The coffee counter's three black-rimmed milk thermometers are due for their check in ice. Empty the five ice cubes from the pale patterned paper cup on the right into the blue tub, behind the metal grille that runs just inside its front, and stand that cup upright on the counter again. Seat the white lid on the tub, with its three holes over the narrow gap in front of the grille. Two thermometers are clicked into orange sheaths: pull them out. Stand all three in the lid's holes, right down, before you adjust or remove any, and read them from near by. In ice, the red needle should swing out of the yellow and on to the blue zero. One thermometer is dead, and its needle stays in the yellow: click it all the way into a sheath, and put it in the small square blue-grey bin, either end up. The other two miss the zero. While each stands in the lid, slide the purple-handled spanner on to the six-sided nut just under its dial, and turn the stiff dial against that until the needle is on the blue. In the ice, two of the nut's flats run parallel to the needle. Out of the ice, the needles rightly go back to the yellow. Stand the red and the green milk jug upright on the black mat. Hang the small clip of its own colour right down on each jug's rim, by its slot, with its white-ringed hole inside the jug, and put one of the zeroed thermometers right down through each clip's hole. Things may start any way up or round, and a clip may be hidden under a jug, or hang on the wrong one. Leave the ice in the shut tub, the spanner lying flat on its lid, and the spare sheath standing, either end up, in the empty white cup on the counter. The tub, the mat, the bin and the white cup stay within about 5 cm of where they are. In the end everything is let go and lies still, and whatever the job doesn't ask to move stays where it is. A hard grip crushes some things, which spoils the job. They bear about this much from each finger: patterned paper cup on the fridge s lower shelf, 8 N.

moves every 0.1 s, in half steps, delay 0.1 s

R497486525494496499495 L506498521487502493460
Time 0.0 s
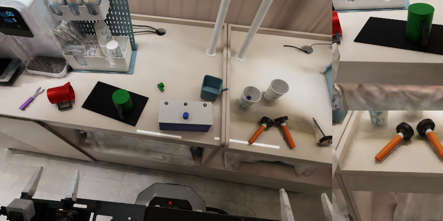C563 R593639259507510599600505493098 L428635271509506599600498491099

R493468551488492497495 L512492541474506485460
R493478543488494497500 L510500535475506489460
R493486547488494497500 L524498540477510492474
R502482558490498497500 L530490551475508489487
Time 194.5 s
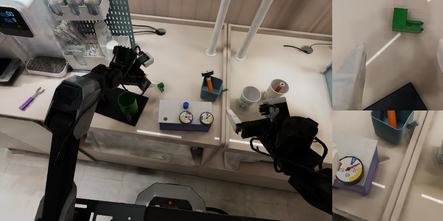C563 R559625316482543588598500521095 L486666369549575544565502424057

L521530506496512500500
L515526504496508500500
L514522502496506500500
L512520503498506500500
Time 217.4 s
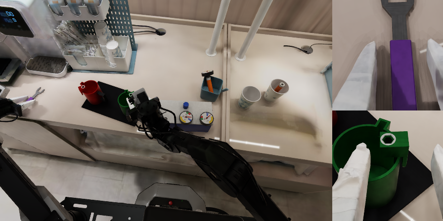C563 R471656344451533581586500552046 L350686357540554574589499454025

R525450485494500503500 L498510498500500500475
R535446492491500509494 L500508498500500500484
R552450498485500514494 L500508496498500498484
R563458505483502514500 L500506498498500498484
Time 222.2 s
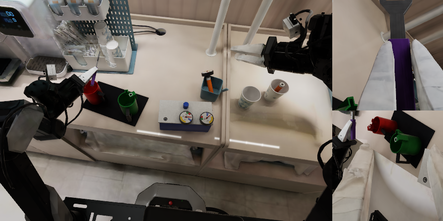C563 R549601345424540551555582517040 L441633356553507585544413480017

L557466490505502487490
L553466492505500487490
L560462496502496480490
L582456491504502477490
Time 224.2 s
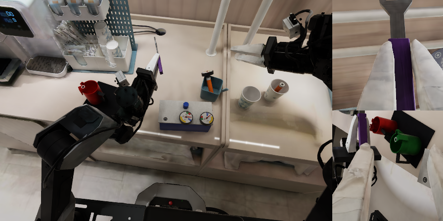C563 R549601345424540551555582517040 L499615355532480592483403485017

L559480492502502484490
L556478494502500484490
L560474498499496476490
L580472491501498474490
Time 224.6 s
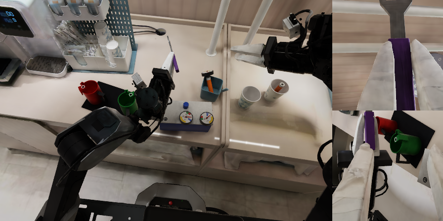C563 R549601345424540551555582517040 L510613355527477593471406485017

L559480490502502484490
L555482492502500482490
L554480496500496478490
L563476491502500478490
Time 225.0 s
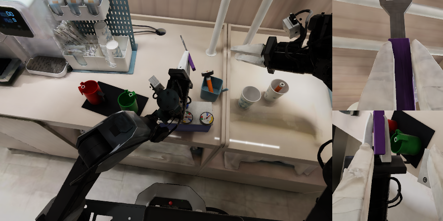C563 R549601345424540551555582517040 L521611355521474594459410484017

L551482490502502484490
L538482496502500486490
L530482497501498488490
L528482495501500488490
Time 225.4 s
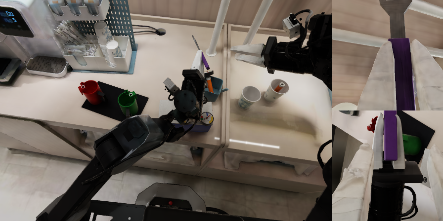C563 R549601345424540551555582517040 L530611354518473595453413484017

L523484493503502490490
L517484494503500492490
L516486496501500492490
L517484494501502492490
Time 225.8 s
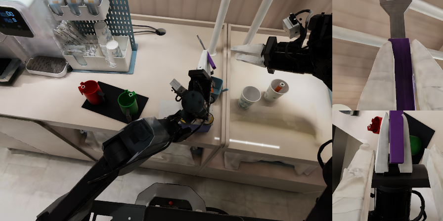C563 R549601345424540551555582517040 L534611354516472595449416484017

L517484494501500492490
L513486495501500492490
L510486495501502494490
L504486496
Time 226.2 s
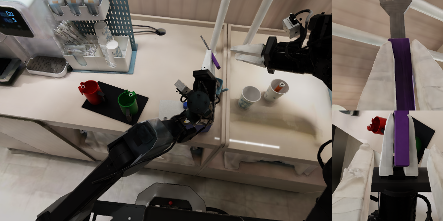C563 R549601345424540551555582517040 L536611354515472595446417484017

L500484496
L500484496
L500484496
L500488498
L500490498
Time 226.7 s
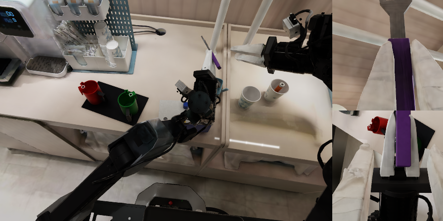C563 R549601345424540551555582517040 L536610354515472595446417484017

L500492498
L500492498
L500494500
hold
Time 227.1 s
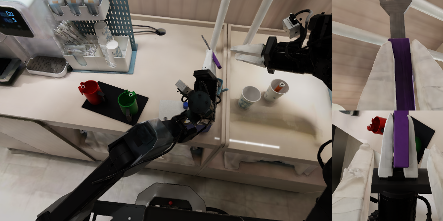C563 R549601345424540551555582517040 L536609353515472595445418484017

hold
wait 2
R484512500498496496500
R472522499495494492500
R468528501495492490500
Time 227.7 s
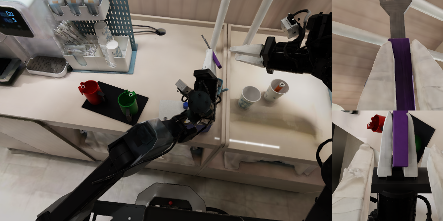C563 R546603344424543549556581516040 L536609353515472595445418484017

R474522503495492492500
R484512504498496496500
R488508505
R488508505
